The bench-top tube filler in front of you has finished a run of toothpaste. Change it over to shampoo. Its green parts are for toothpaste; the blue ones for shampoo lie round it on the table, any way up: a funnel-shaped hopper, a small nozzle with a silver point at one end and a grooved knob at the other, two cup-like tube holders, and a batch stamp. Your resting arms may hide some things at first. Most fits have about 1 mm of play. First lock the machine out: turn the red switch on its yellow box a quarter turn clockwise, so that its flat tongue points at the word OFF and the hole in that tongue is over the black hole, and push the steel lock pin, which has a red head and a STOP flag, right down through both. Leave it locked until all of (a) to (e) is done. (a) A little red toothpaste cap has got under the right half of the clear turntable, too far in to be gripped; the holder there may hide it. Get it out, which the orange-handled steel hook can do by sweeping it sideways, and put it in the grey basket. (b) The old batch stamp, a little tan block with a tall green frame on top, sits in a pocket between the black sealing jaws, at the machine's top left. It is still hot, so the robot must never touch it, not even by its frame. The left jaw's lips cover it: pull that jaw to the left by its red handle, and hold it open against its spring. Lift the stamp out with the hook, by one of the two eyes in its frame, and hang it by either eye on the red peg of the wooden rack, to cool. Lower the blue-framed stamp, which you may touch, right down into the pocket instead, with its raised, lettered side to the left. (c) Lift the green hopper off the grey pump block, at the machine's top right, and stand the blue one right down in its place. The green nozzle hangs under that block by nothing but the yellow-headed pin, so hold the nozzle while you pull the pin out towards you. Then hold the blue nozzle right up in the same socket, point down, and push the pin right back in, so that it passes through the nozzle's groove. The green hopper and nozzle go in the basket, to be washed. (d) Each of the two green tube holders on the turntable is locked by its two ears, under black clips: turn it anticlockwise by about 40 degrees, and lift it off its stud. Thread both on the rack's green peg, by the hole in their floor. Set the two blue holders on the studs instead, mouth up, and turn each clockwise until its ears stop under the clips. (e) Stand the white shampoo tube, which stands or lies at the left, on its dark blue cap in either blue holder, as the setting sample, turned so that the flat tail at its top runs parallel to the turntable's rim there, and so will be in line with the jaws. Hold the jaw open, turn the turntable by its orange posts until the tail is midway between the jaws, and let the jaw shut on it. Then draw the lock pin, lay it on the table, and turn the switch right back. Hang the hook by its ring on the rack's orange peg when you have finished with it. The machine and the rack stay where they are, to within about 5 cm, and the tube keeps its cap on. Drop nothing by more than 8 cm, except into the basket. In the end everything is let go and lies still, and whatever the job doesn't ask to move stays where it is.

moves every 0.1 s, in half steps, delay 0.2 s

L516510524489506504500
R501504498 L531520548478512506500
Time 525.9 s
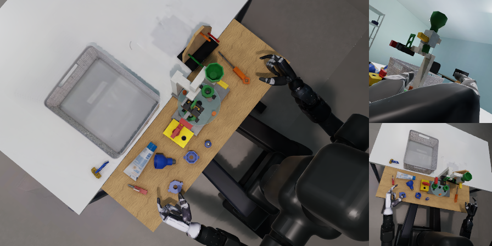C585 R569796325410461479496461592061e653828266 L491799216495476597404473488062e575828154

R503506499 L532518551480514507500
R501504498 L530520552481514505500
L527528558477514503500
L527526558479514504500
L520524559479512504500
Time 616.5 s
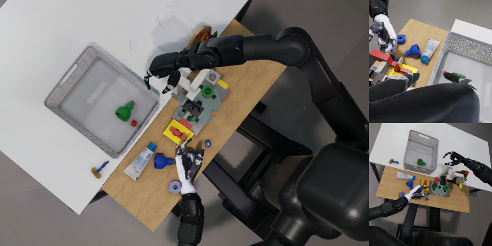C585 R483768302476562425403493525037e573716320 L514799258562465570436529571045e503796149

R561456509507478503500 L540500498507508475500
R569458508507476503500 L544494504507508473500
R563462510508480506500e561488535 L543492506508510475500e534538508
R565464511508480506500e566498539 L546492509508510475500e536542511
R569466512504478506500 L542490514509508473500
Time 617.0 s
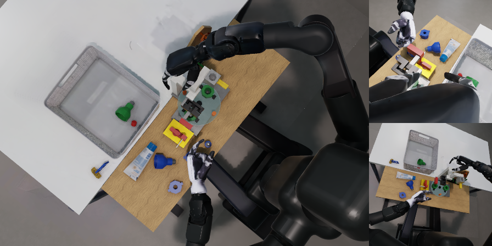C585 R499761302492569428401489501037e585710325 L524799258558449563449538577045e509804149

R567472516505480504500 L542488514509510473500
R568472514508480506500 L542488518509510473500
R570472510509478508500e566512533 L544490523509510473500
R564470508508480508500e563520536 L542490525510510476500e539542532
R565478515505482509500 L539490526510508476500e544544534
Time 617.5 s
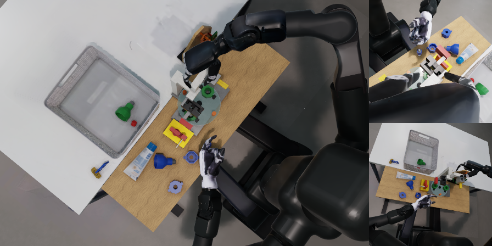C585 R515754302504576435404486477037e598709331 L533796262549433555463542583045e516813154

R574492521508480506500 L536492528510508472500
R564490514508482506500 L532492527508508475500
R562488514511480509500e556530526 L532494531509508473500
R571490511516476513500e563544531 L534494537512510468500
R552494511507486509500 L528496527508508477500
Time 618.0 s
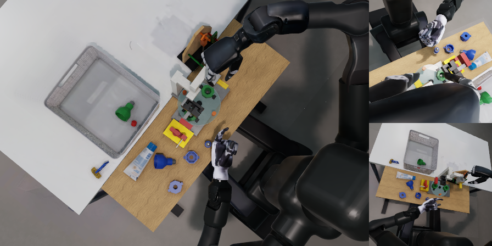C585 R531751304512582445411484457037e611712337 L541794268537420547478541588045e524821162

R550508515509488508500 L521498531508508475500
R556510511520480515500 L521502537510510467500e550528546
R554514506521480518500 L521504546511510464500e557530555
R545528511521484516500 L514504548510508461500
R533536505523484517500e519580521 L503504549510504461500
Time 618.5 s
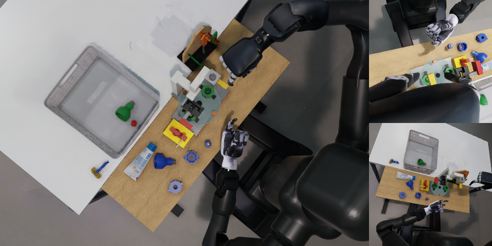C585 R543750305508592462423481439037e621723343 L547795276518409537497537593045e533827173

R520538500523486518500 L499502548512504462500
R509544495523488518500 L491500551512504462500
R501542492524488519500 L484498552511502464500
R494538489524490519500 L476494555513500464500
R488538488525492522500 L472490555514500462500
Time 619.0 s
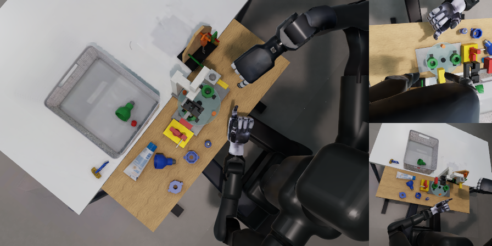C585 R546757307492599487434485426037e624737347 L545796287487405529511528595045e543831186

R483536488525494522500 L467486557514498462500
R481534488525494522500 L462482558515496465500
R480530487524496521500 L462480558514494467500
R482526486519496517500 L465480550512494472500
R486522487514496513500 L474480541511496479500
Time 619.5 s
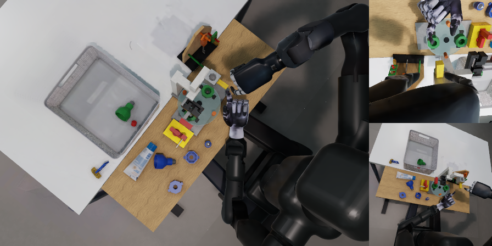C585 R541765306471595513440493421037e623744347 L535795300456412518515513598045e549830201

R491512490506498507500e498496499 L485486524507498488500
R493510491504500506500e500488500 L489488519507498490500
R492506499510502507500 L485490520505496489500
R493502497509500508500 L485490520505496489500e485486529
R493504497508500508500 L488490517506498492500e479486524
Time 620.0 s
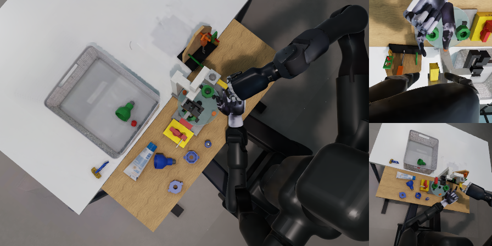C585 R538769305464591521441496419037e621746348 L530793307444418512513505599045e551827211

R495506496505500504500 L497490516503500497500
R495506496504500502500e498488499 L494492515502500494500
R494506498505502504500e498484499 L492492514503498493500
R494500498506500507500 L490492513505498493500
R496496498505500504500 L493494510504498495500e480490515
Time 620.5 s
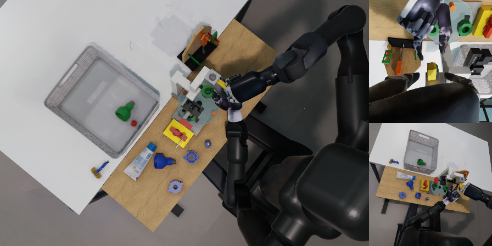C585 R537771304461588527441498419037e620746347 L528792310438422508511502599045e550825215

R500498500 L498494506e481492509
L507492505
hold
hold
hold
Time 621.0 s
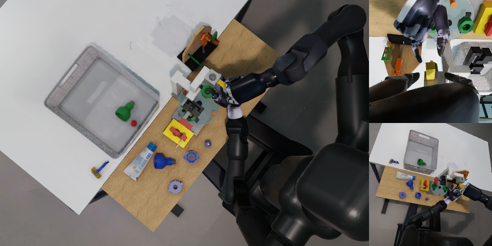C585 R536771304459587528442499419037e620745347 L527791312436423506510499599045e548823218

hold
hold
R497510503 L494488498
R491516505 L492480499
R491520505 L492476499
R495516502 L494484499
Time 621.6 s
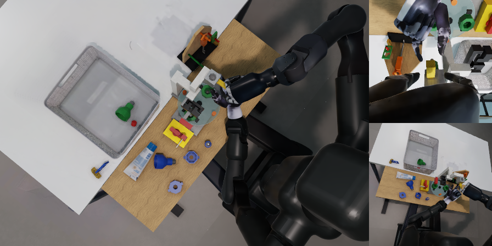C585 R536771305458586530441499419037e620745347 L526789311437423507510500599045e547823217

R497514503 L494486498e478496499
R495514502e503492499 L494488499e477494499
R495516502e503490499 L498480499
R495512507 L498480499
R492506508 L497484501
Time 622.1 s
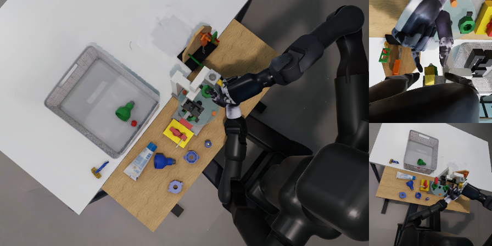C585 R535776305459587528442499419037e619747347 L524786311437423506510500600045e544822218

R496506505 L497490501
R499504502 L497496501
hold
R498502499498500499495 L498500499498500499495
R498502499498500499495 L498500499498500499495
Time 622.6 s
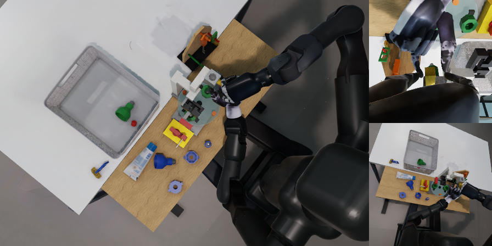C585 R534775306458586529442499419037e619746347 L525784311437423506510500599045e543822218

R498502499497500501494e503492499 L498500499500502500494
R500502500498500499494e503492499 L500500500500500500494
R501500503502500501494 L498500499500500500494
R499496502502500501494 L500500500500500500494
R502500501500500500494 L500500500500500500494
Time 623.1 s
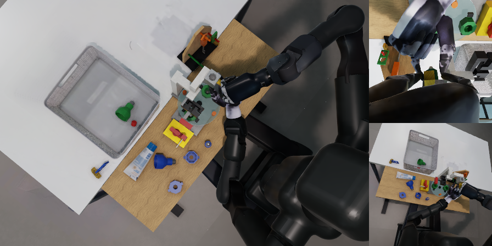C585 R533776306458587528441498419027e619746347 L524784311437423507510500599033e543822218

R502500501500500500494 L502500501500500500494
R500500500500500500494 L502498501500500500494
R500502500500500500494 L500498500500500500494
R501500498500500500495 L500500500500500500494
R501500498500498500495 L500500500500500500495
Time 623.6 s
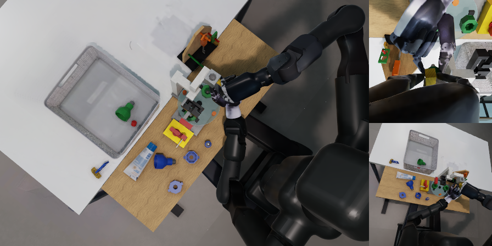C585 R534776306459586528441498419014e619746347 L524784311437423507511500599023e543822218

R500500500500500500495 L500500500500500500495
R500500500500500500495 L500500500500500500507
R498500499500500500495
R500500500500500500507
hold
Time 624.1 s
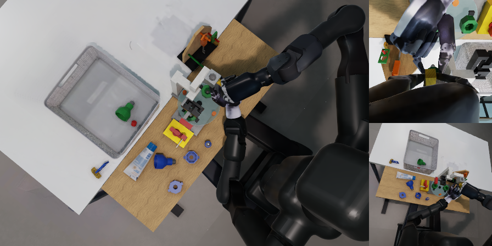C585 R534776306459587528441498419013e619746347 L524784311437423507511500599023e543822218

hold
hold
R509498493500500500490
R518498488
R515498491
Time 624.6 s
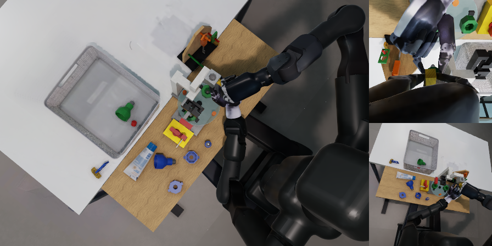C585 R534776306459586528441499419013e620746347 L524784311437423507511500599023e543822218

R515498491
R516498489
R516498489
R509498495
R511500496
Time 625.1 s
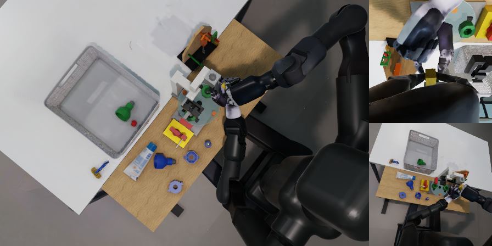C585 R538776303459586528442499419013e621745347 L524784311437423507511500599023e543822218

R512500492
R515500491
R512500492
R508498497
R503498499
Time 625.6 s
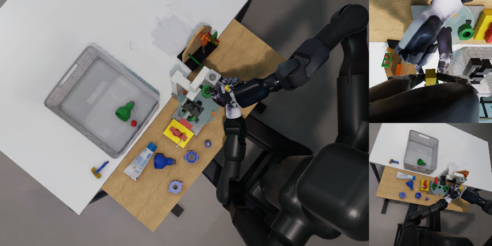C585 R540776301458586529442499419013e622745347 L524784311437423507511500599023e543822218

R502500501
hold
L500510500
L503522499
L503528499
L503526499
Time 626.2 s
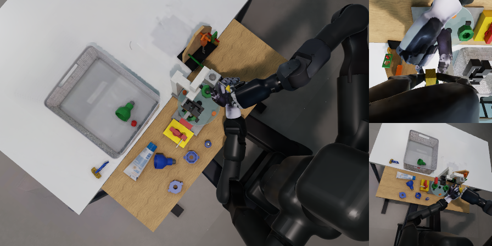C585 R540776301458586529442499419013e622745347 L524785311437423507511500599023e543822217

L502520501
L502516501
L504514500
L504514500e487496501
L504516500e485496500
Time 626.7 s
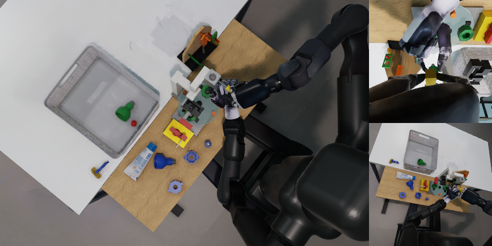C585 R540776301458586528442499419013e622745347 L524790311437423507510500600023e544822217

L504508502
hold
hold
hold
hold
